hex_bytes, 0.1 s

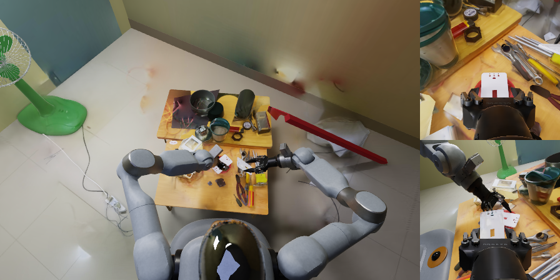R 182 1216 504, -85 53 6, 28 33 90, 61. L 67 1320 574, 38 86 33, 66 0 -75, 78. Camera 1352, -1 88 48, 100 1 0

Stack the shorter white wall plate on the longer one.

800800800800800800CCF81E82279F7B38317D8390
